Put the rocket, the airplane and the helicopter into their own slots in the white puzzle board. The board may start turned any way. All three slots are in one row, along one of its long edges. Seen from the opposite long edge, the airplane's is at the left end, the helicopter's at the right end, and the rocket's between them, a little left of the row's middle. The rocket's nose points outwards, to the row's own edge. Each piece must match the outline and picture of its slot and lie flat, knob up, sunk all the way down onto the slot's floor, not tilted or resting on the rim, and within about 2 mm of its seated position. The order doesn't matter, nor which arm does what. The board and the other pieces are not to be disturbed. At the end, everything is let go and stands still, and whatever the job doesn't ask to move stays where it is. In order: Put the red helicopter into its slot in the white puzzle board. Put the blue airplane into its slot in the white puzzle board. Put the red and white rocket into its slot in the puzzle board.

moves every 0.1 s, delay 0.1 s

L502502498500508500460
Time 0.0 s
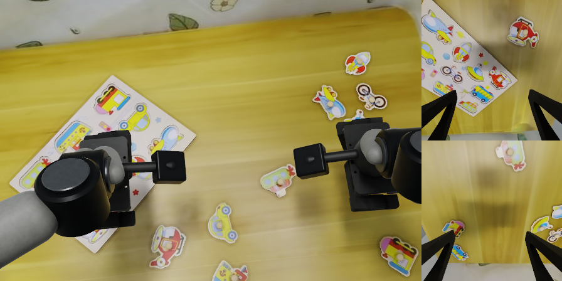C572 R557685298501600495492505600089e615595253 L464681291502600500510499401089e415594232

R500500502 L503504496500516500460
R500500502 L504505492499519501460
L502506493500518501481
L504506492500518501500e505487498
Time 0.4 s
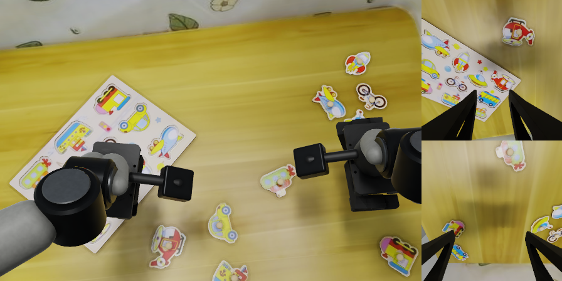C572 R557685298501600495492505600089e615595253 L468683290502600500488500401037e415593231

L503507491499518501500e505486499
L504503498501519501500
L507502500503520500500
L507507492500520501500
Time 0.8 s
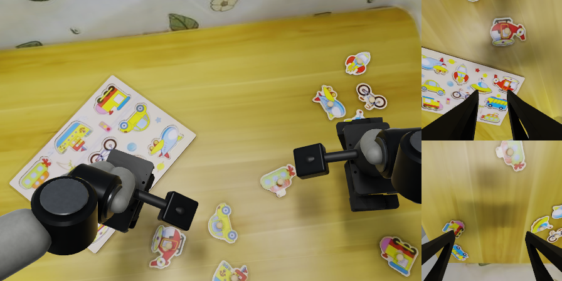C572 R557685298501600495492505600089e615595253 L470685287502600500462501407035e416589230

L504509491499519501500
L504507494500519501500
L505507493500519501500e505494506
L506508492500519501500e506494508
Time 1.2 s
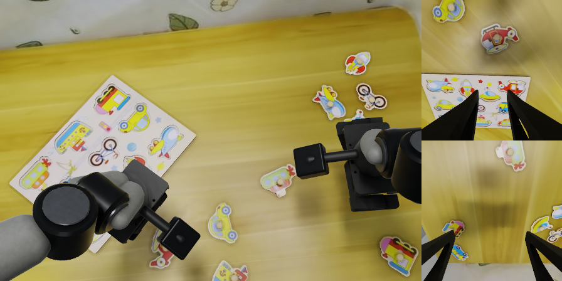C572 R557685298501600495492505600089e615595253 L472688283501600499438500421035e417589230

L507505498502520500500
L507504500502520500500
L506508496501519501500
L507509494500519500500
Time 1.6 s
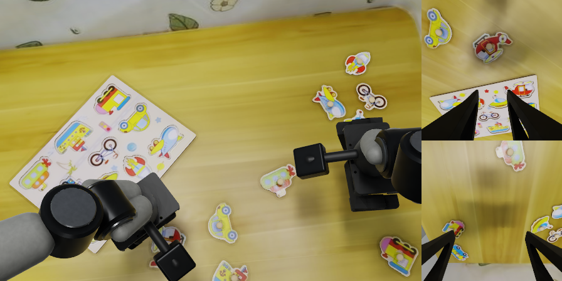C572 R557685298501600495492505600089e615595253 L475691280500600499419500441035e418588233

L508509494500520500500
L506509495501519500500
L506510494500519500500
L506510495500520500500
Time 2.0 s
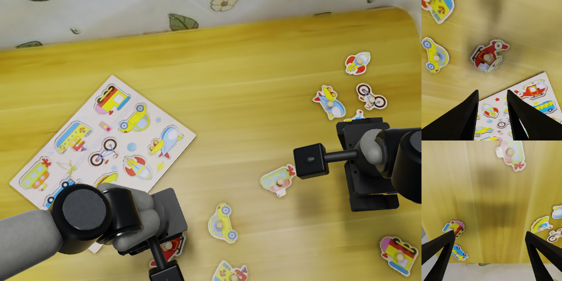C572 R557685298501600495492505600089e615595253 L478694277500600499406500466035e419590236

L506511496501520500500
L506511494500520499500
L506511495500519500500
L505512496500519500500
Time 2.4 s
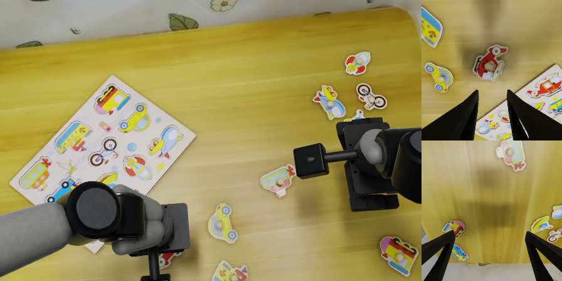C572 R557685298501600495492505600089e615595253 L480698276500600500400500493035e421592240

L506513495500520499500
L504513496499520500500
L504512496499519500500
L504510498500519499500
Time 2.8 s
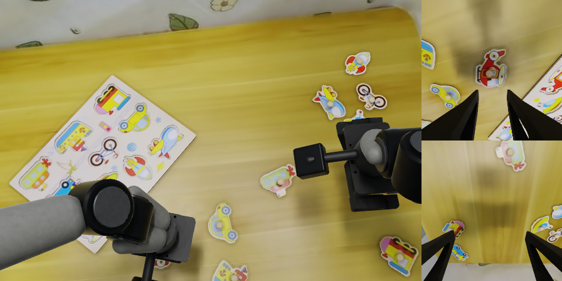C572 R557685298501600495492505600089e615595253 L481702275499600500402499521035e423594245

L503509497500520499500
L501508498499512500500
L502507498499503500500
L501508498
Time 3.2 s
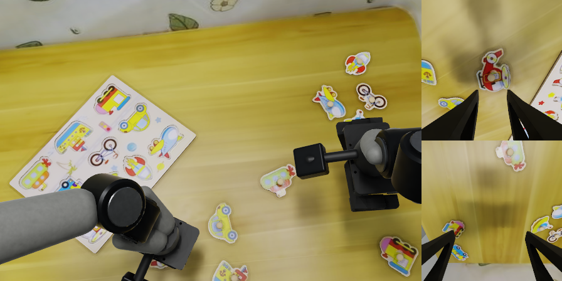C572 R557685298501600495492505600089e615595253 L482705274500600500409500541035e424596248

L501508499
L501508500
L502506500
L502504500
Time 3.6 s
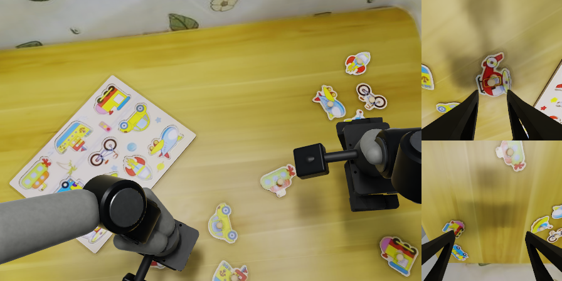C572 R557685298501600495492505600089e615595253 L481707274499600499409500541035e425598249

L501502500
L501502500
L501502500
hold
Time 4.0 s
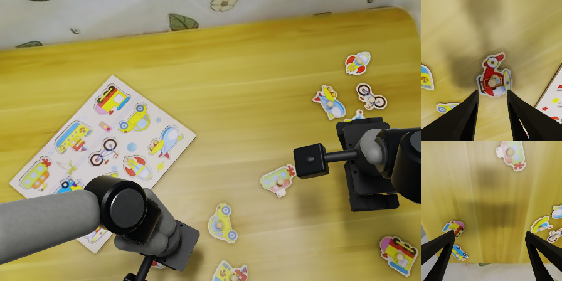C572 R557685298501600495492505600089e615595253 L482708274500600499409500541035e425598249

hold
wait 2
L501506502500500500493
L502510503500500500493
L502509502500500500495
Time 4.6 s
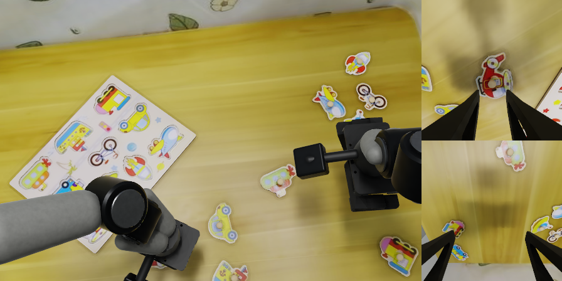C572 R557685298501600495492505600089e615595253 L482709274499600499409500541030e425599250

L502507501
L501506502
L501506502
L501505501
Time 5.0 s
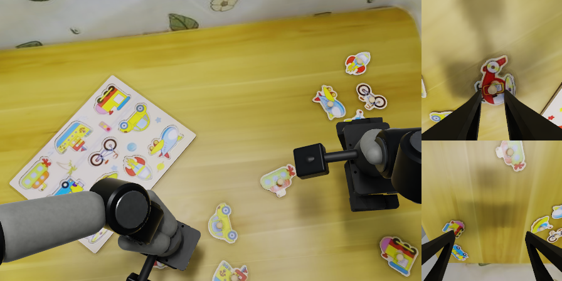C572 R557685298501600495492505600089e615595253 L482713274499600499409500541028e426602251

L501504501
L501504501501500500493
L501504502501500500493
L500503501
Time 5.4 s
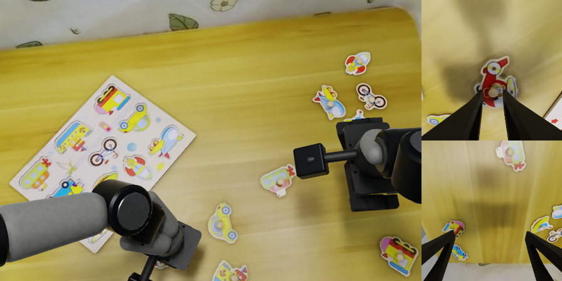C572 R557685298501600495492505600089e615595253 L482715274499600500409500541023e426603252

L500501500500500500479
L500500500500500500479
L500500500500500500490
L500500500500500500490
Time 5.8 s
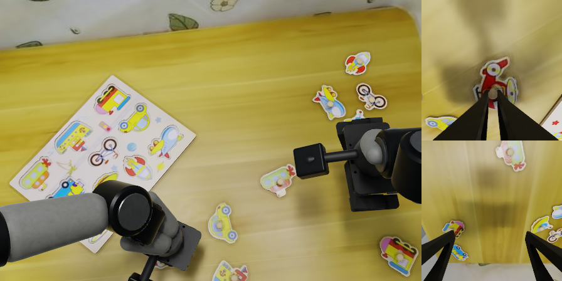C572 R557685298501600495492505600089e615595253 L482715274499600500409499541010e426603252

L500500500500500500490
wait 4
L500491500
L500482500
L499482501500492500490
L493488503500484501490
L490492504500480501490
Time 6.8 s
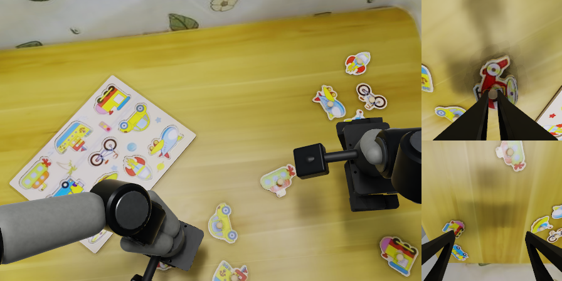C572 R557685298501600495492505600089e615595253 L483711274501600499406501535010e425601250

L490492504500480501490
L489492504501480501490
L489493503500479501490
L488495501500479501490
